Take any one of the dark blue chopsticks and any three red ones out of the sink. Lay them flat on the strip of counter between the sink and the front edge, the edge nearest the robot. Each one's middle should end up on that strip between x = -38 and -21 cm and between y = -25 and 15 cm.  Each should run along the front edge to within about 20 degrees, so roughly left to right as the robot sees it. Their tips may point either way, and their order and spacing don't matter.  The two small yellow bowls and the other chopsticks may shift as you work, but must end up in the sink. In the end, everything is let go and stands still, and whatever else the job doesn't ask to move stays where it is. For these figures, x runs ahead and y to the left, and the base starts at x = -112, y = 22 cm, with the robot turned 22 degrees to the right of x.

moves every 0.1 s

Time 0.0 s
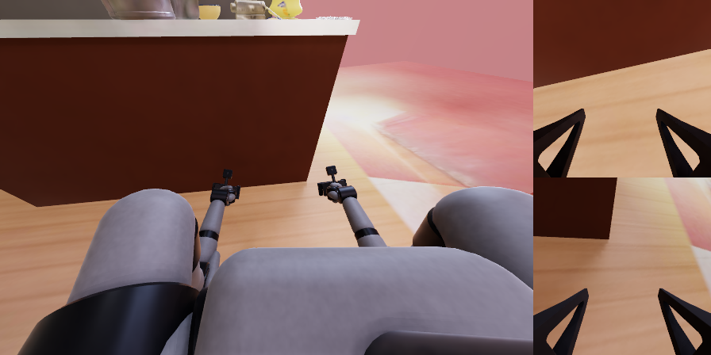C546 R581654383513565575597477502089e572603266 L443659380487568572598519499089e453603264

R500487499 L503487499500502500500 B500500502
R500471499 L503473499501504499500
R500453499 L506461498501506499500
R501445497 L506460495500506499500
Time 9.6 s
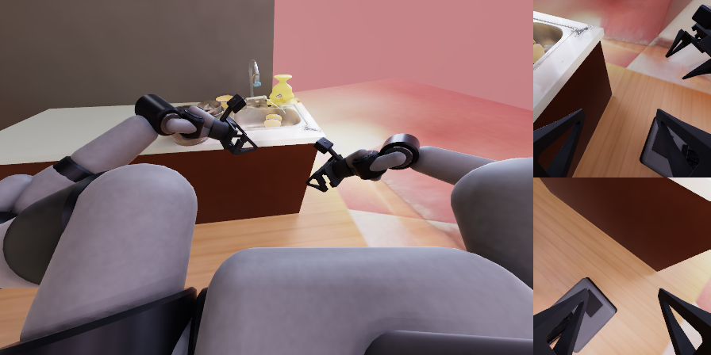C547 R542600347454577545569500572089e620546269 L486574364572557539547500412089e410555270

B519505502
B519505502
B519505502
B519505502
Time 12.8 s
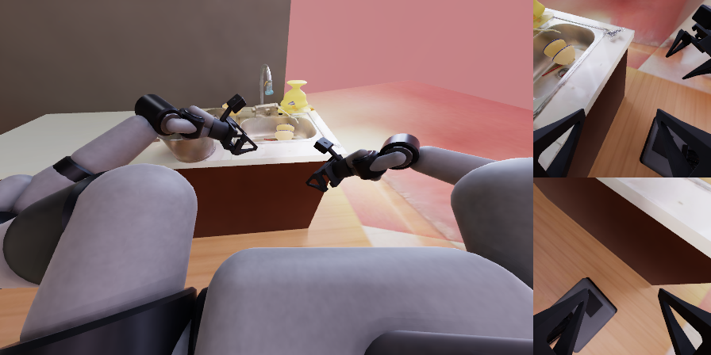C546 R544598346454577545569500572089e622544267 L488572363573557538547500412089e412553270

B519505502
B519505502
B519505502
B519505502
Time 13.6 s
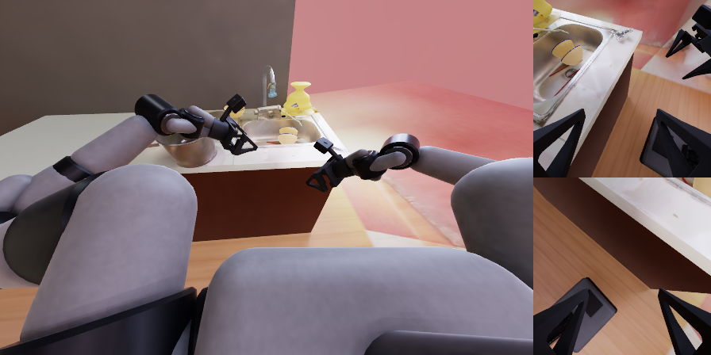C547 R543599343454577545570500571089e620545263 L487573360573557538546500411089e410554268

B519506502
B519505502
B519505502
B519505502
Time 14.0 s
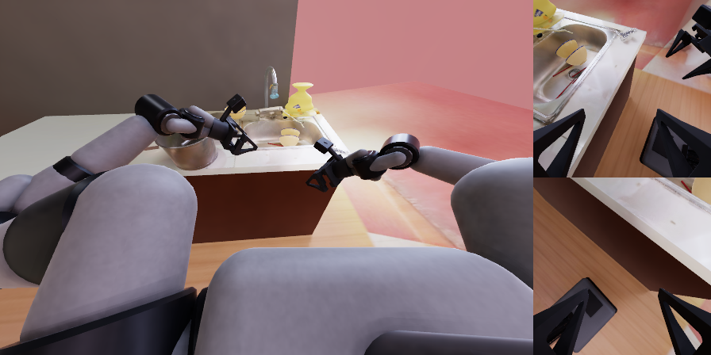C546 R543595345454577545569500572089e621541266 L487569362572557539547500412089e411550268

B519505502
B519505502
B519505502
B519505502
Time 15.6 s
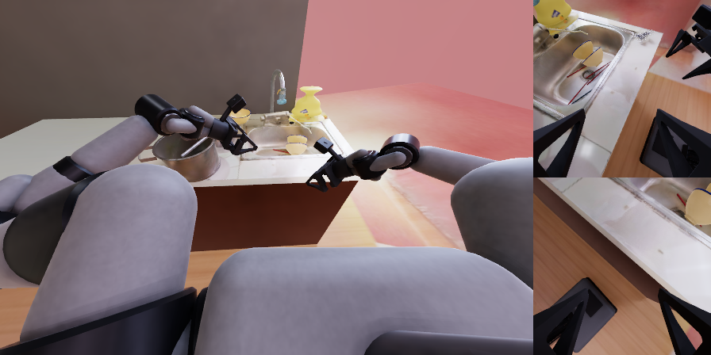C545 R542596347453577544569500573089e620542268 L485570363572557539548500412089e410551268

B519506502
B519505502
B519505502
B519505502
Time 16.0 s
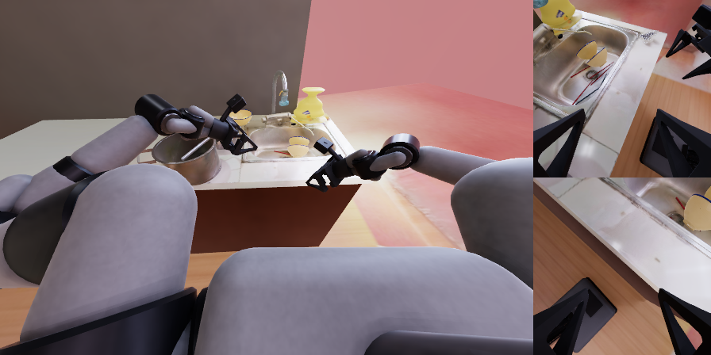C547 R541597344453577544568500573089e620543266 L485571360572557540548500412089e410552266

B519505502
B519505502
B519505502
B519505502
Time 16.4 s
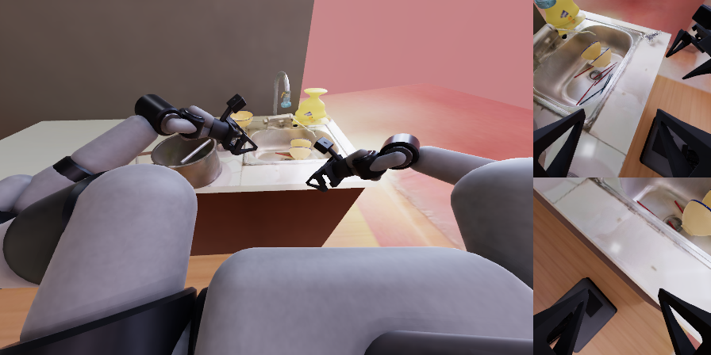C546 R539597344453577544568500573089e618543266 L483571360572557539548500412089e408552266

B519505502
B519505502
B519505502
B519505502
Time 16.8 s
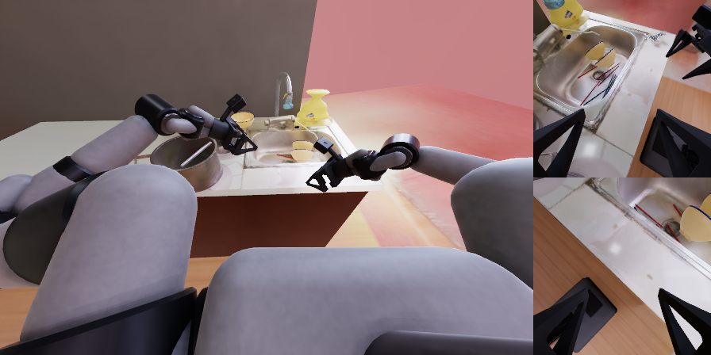C546 R543595345454577545570500572089e620541265 L487570361573557538547500412089e410551268

B519505502
B519505502
B519505502
B519505502
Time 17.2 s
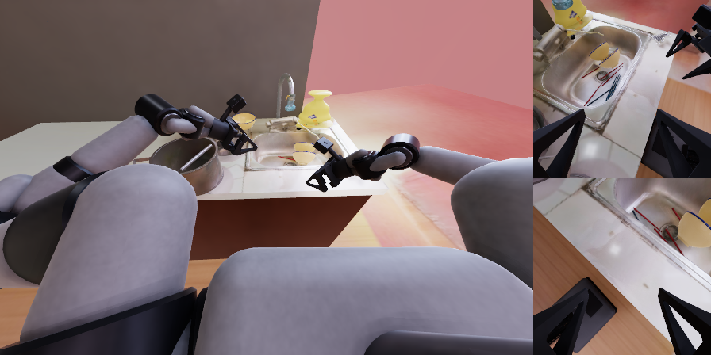C545 R545598347454577545569500572089e623544268 L489572363573557538547500412089e413553270

B519505502
B518505502
B518505501
B519505502
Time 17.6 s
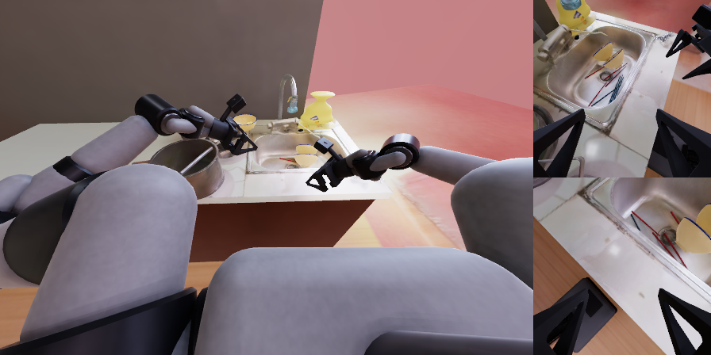C546 R543595343454577545569500572089e620541264 L487570359573557539547500412089e411551266

B519505502
B519505502
B519505502
B519505502
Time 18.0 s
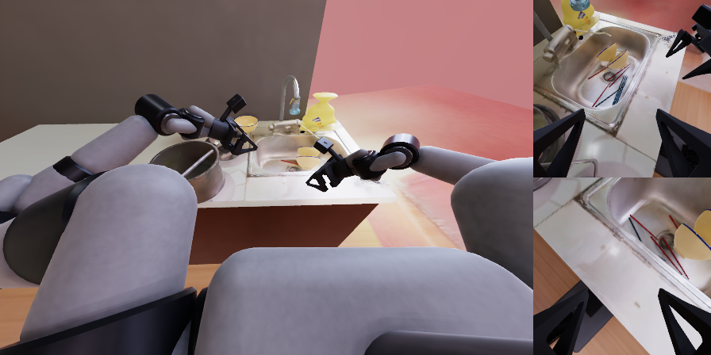C546 R541597345454577545569500572089e619543266 L485571361573557539547500412089e409552268

B519505502
B519506502
B519506502
B519506502
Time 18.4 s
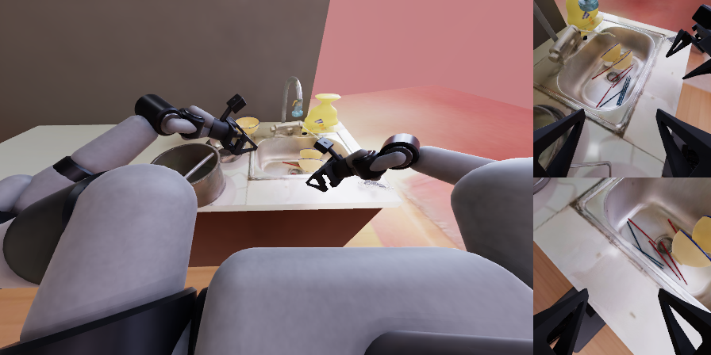C546 R541597344454577544569500573089e619543266 L485571360572557539548500412089e409552267

B519505502
B519505502
B519505502
B519505502
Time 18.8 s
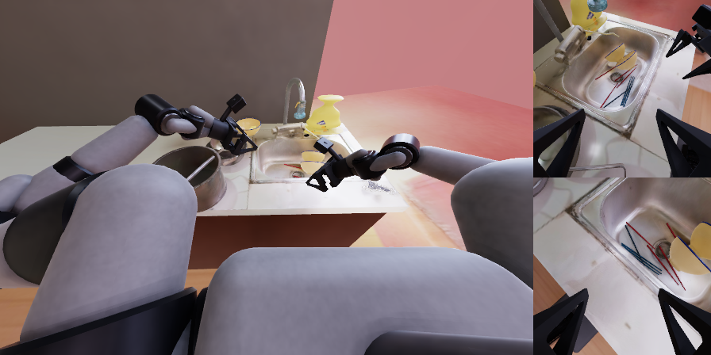C546 R544594346454577545570500572089e622540266 L488568362573557538547500412089e412549269

B519505502
B519505502
B519505502
B519505502
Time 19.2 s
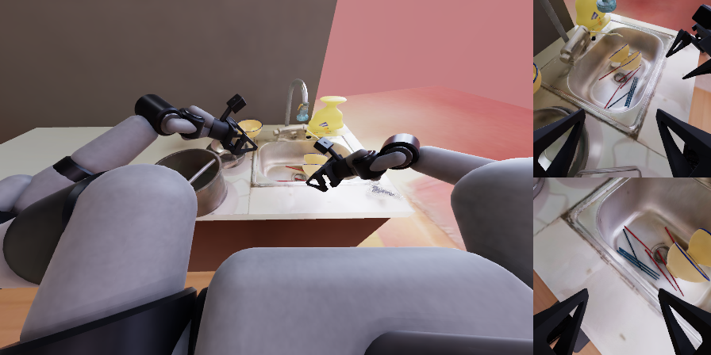C545 R543594346454577545569500572089e621540267 L487568362572557539547500412089e411549269

B519505502
B519505502
B519505502
B519505502
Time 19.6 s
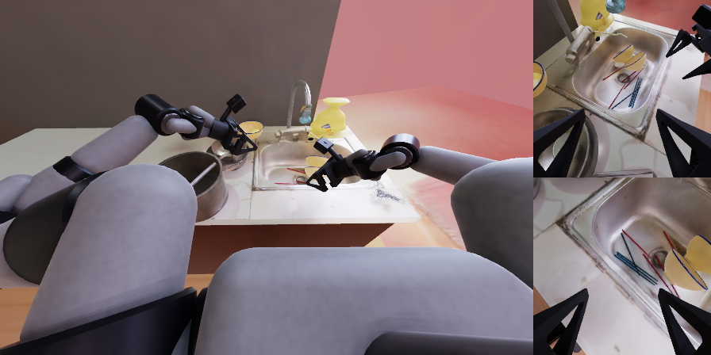C546 R545596347454577544569500573089e623542268 L489570363572557539548500412089e414551269

B519505502
B519505502
B519505502
B519505502
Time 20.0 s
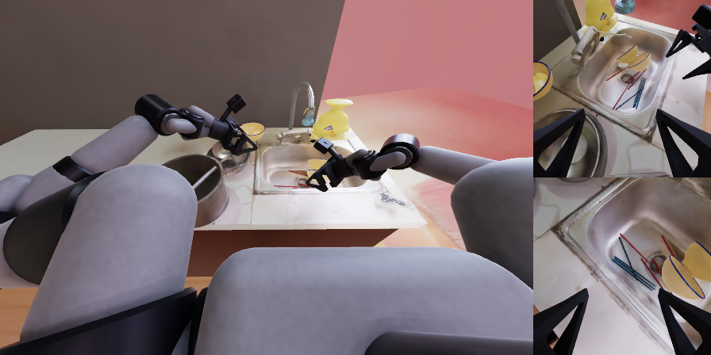C546 R538592344454577545569500572089e616538265 L482566360572557539547500412089e406547267

B519505502
B519505502
B519505502
B519505502
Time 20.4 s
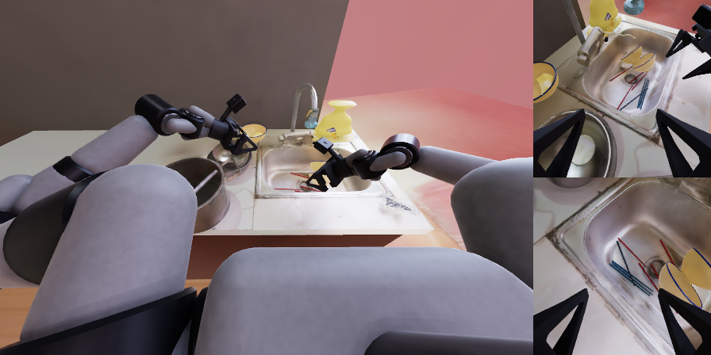C546 R543597345454577545569500572089e621543266 L487571361573557539547500412089e411552268

B519505502
B519505502
B514504501
B509503501
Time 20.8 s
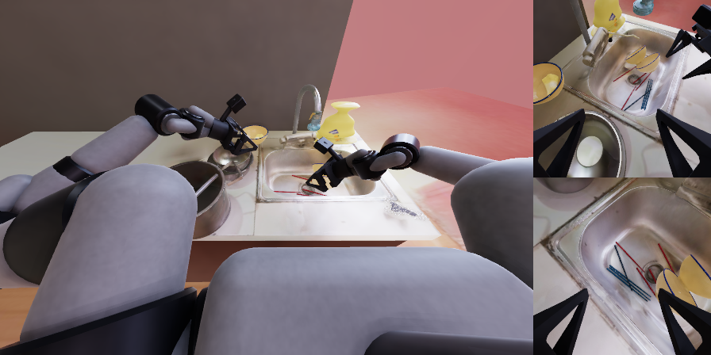C547 R545603344453577544568500573089e624549266 L489577360572557540548500412089e414558266

B505502500
hold
hold
hold
hold
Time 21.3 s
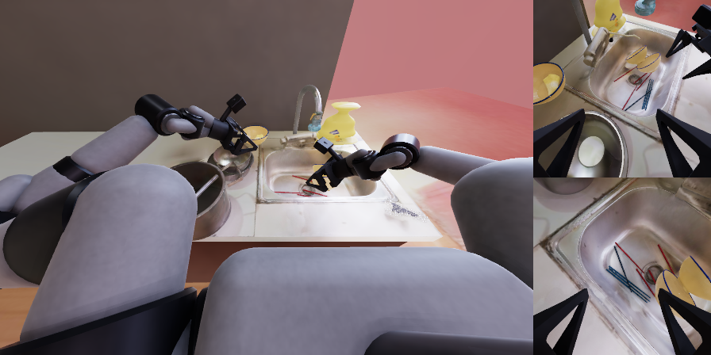C547 R545603344453577544568500573089e624550267 L489577360572557540548500412089e414558266

R495510504498497498460
R491520509496495496460
R485527512495494495460
R482528513495493495466
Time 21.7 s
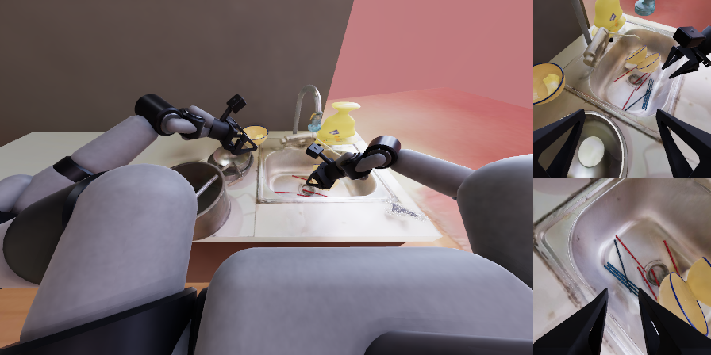C547 R543612348456582537563499577031e619559273 L489577360572557540548500412089e414558266

R482525514495493495482e480516526
R484525515495493495495e479509526
R485523518496493494500
R485525518496493494500
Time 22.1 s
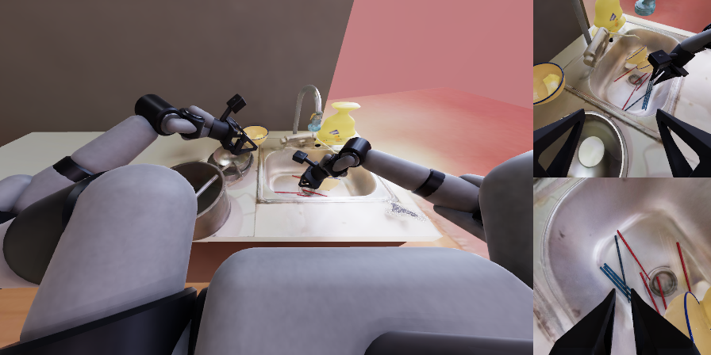C547 R537624354460588527556500583019e610565283 L489577360572557540548500412089e414558266

R482527515496493494500
R484526516496493493500
R484525516496493493500
R485526511497493493500
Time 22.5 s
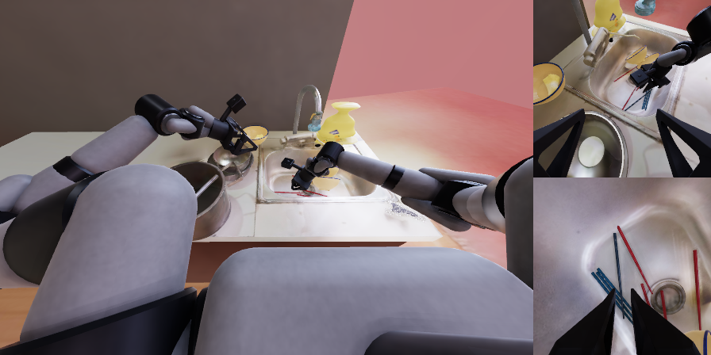C547 R532637359468593517548500588019e600567292 L489577360572557540548500412089e414558266

R486525506498493494500
R487523502497494495500
R492512502499497497500
R494508500500498498500
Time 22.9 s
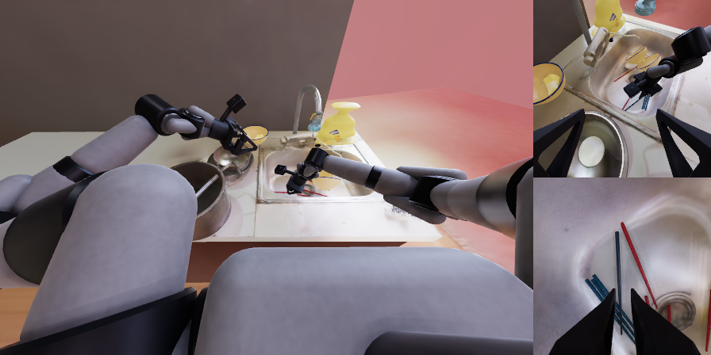C547 R529645360473595513542500591019e593568296 L489577360572557540548500412089e414558266

R496510498500497498500
R495513497499497498500
R497510498
R497507499
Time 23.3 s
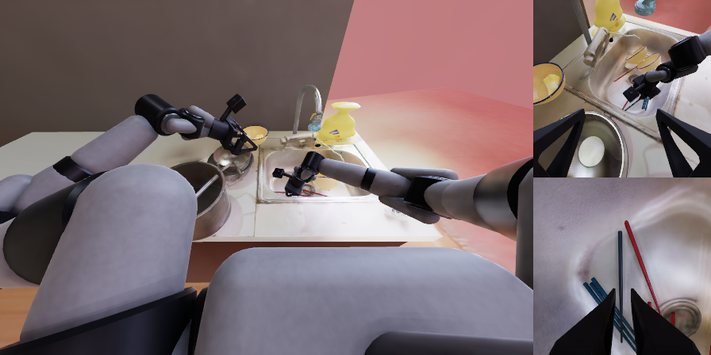C547 R528649360475596512540499592019e591569297 L489577360572557540548500412089e414558266

R498507499
R499509498
R499509498
R498509498
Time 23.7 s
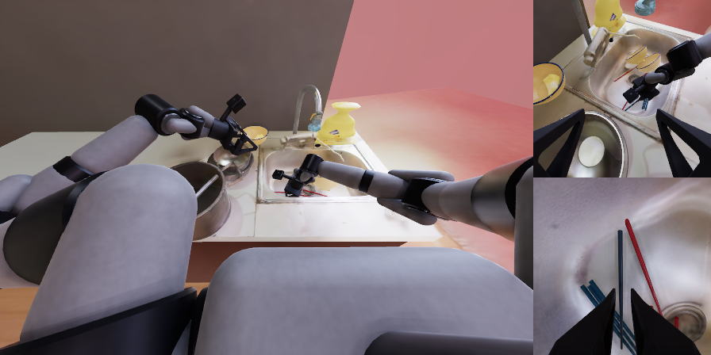C547 R528651360475596512540500592019e590570297 L489577360572557540548500412089e414558266

R499506499
R499503498
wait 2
R499502498
R499503497500499499500
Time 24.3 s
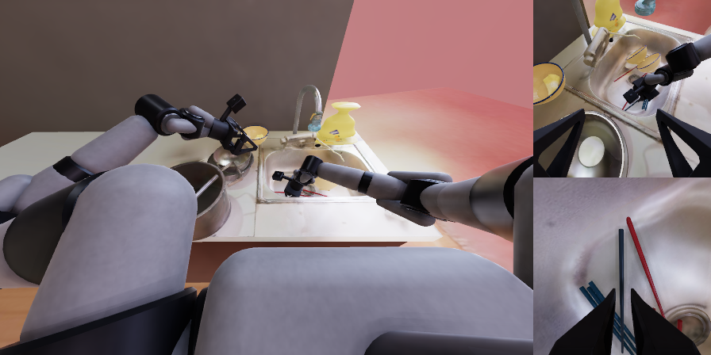C547 R528653359475596511540500592019e590571297 L489577360572557540548500412089e414558266

R499505497
R499506499
R500507501
R500508500
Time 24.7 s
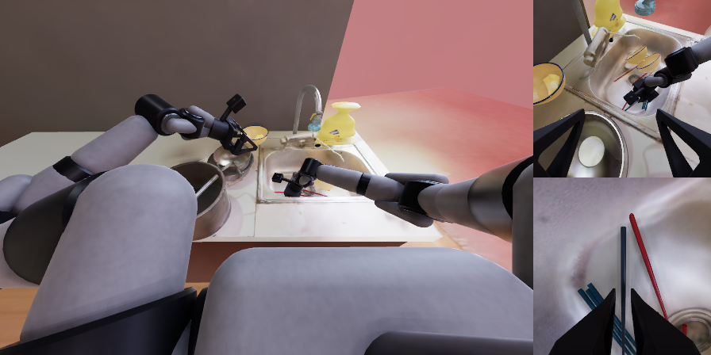C547 R527655359475596511539500592019e589572297 L489577360572557540548500412089e414558266

R500506500
R500504499
R500501500500500500481
R499500500500500500481
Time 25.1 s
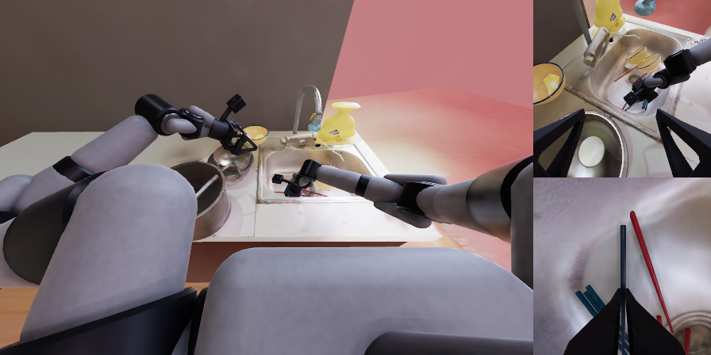C547 R527657359475596511539500592006e589572297 L489577360572557540548500412089e414558266

R500500500500500500494
hold
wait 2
R500496500
R500492500
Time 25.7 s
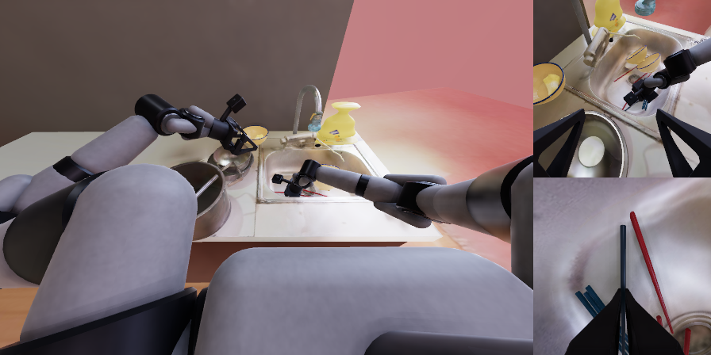C547 R527657359475596511539500592005e589572297 L489577360572557540548500412089e414558266

R500485500
R500480500
R502485501
R504493501
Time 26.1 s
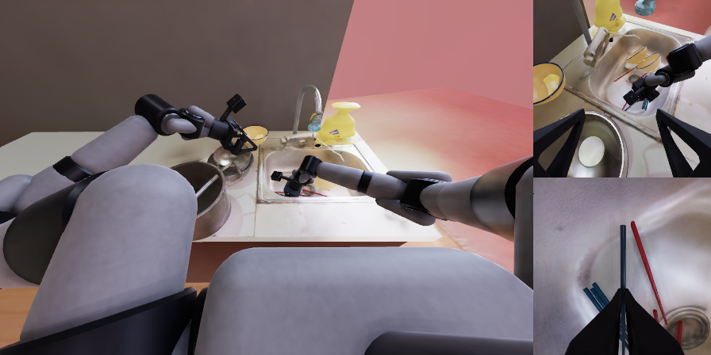C547 R526652359475596511538499592005e590570297 L489577360572557540548500412089e414558266

R504497500
R502498500
R501498500
R501497500
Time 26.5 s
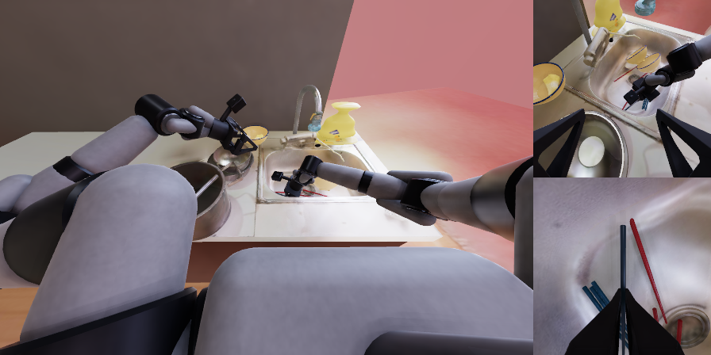C547 R527652359475596511539500592005e590570297 L489577360572557540548500412089e414558266

R501498500
R500498500
R501498500
hold
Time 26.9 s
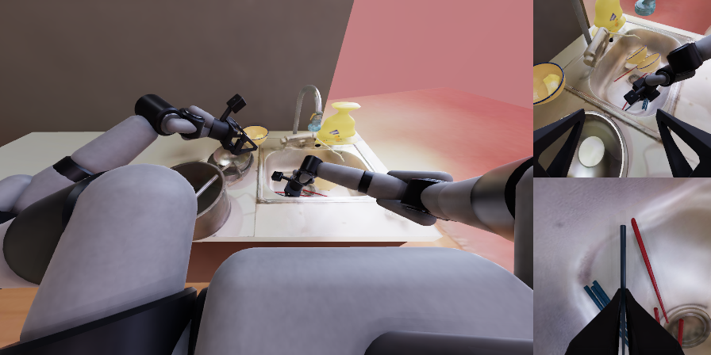C547 R527652358475596511539500592005e590570297 L489577360572557540548500412089e414558266

hold
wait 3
R501487500499498500496
R503475501498496500496
R507458497498492500496
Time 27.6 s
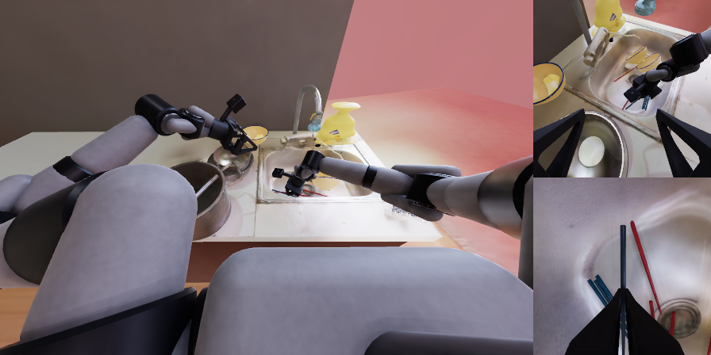C547 R528645358474596508535502594005e592565297 L489577360572557540548500413089e414558266

R511450491498490499496
R514448484498490499496
R515448481498490499496
R515455471498491499496
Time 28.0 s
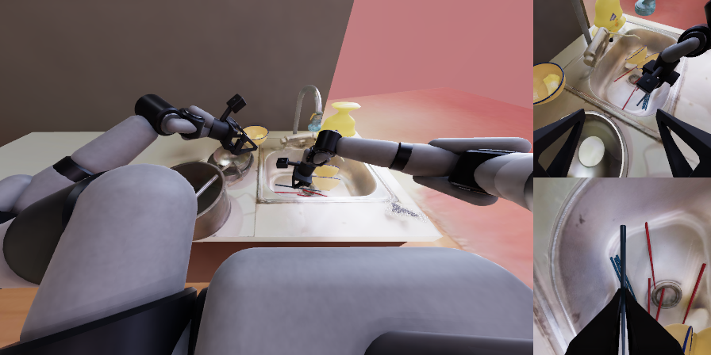C547 R532625351474597501521504598005e600549295 L489577360572557540548500412089e414558266

R515459466498491500496
R513473463498492501496
R512483467499494501496
R509488466499495501496
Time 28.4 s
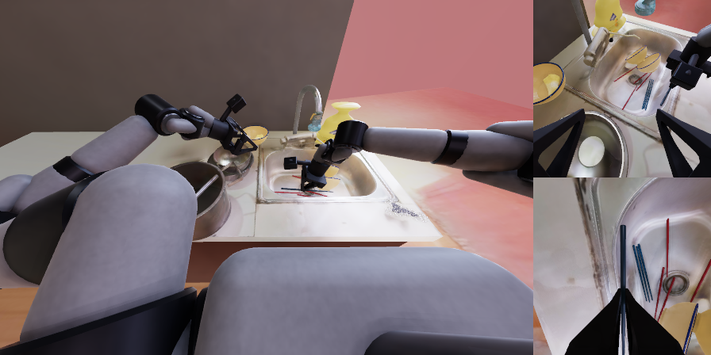C547 R536614336473596496511507599005e609538287 L489577360572557540548500412089e414558266

R505493479499497501496
R504494480500497502496
R505496472500497502496
R507496463499496502496
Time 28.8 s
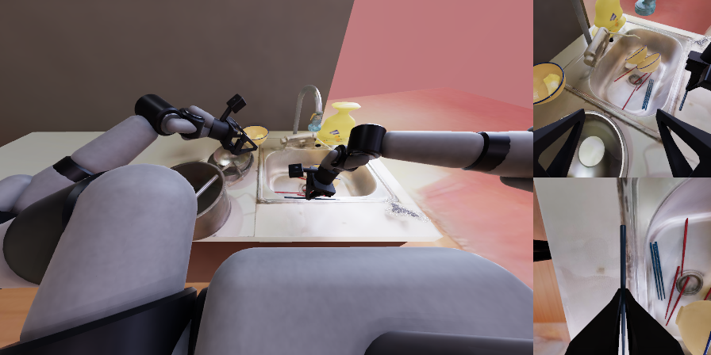C547 R538612325472596493506509599005e613533279 L489577360572557540548500412089e414558266

R505497479
R506496480500498501496
R505496472500497502496
R505497469500496502496e504477476
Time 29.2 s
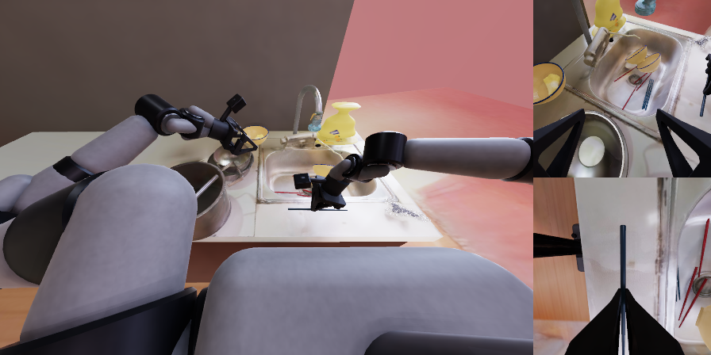C547 R540611313470595490501511599005e617529271 L489577360572557540548500412089e414558266

R506500478501497501496e500478480
R506499483
R504506489502499501496
R501514490
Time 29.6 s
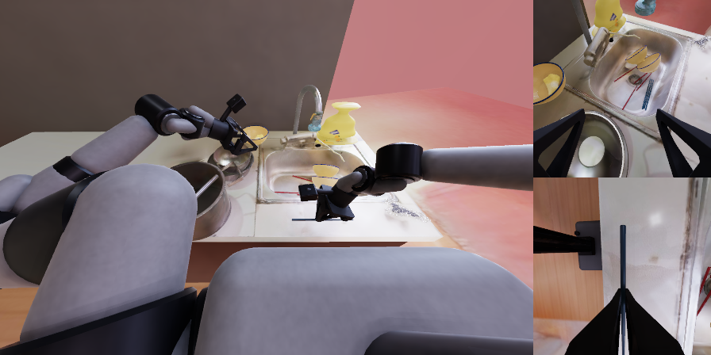C547 R542613306469595490498510600005e617524266 L489577360572557540548500412089e414558266

R500518496e496500506
R500519498e495500509
R498509504501499500514
R496500504502498501511
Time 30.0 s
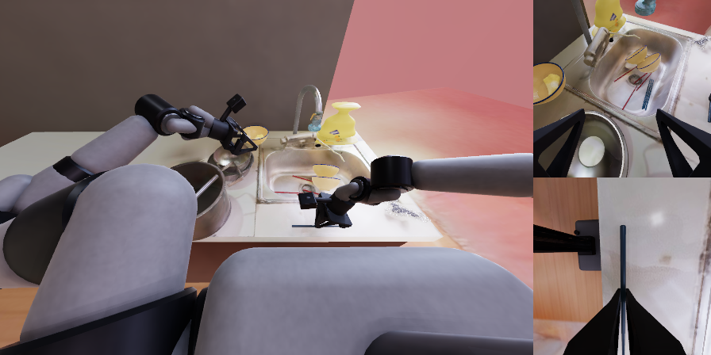C547 R543619305469595490498510599011e616524267 L489577360572557540548500413089e414558266

R498499502501499501508
R499499502
hold
hold
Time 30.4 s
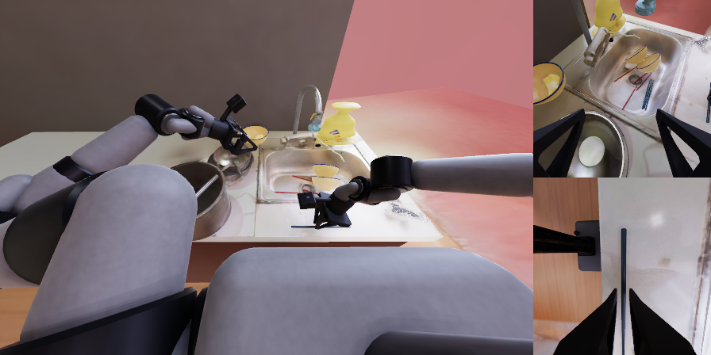C547 R542618305469594490498510599015e616524267 L489577360572557540548500413089e414558266

R500495501
R500490501
R500480500
R499473499
